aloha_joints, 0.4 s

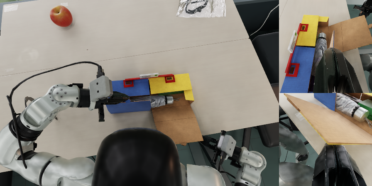R joints 30 -33 -30 -7 31 -14 90, 111 -202 61, 43 85 -32, 89 -45 -1, 0. L joints -45 80 -8 -35 -78 48 -40, 213 44 204, 14 -89 -44, -99 -17 2, 0. Camera 76 3 671, 31 0 -95, 0 -100 0
[-0.782, 1.399, -0.141, -0.607, -1.370, 0.838, -0.690, 0.00, 0.516, -0.573, -0.525, -0.115, 0.547, -0.251, 1.568, 0.00]

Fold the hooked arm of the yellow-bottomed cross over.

[-0.782, 1.399, -0.141, -0.607, -1.370, 0.838, -0.690, 0.00, 0.533, -0.769, -0.504, -0.260, 0.663, -0.106, 1.400, 0.00]
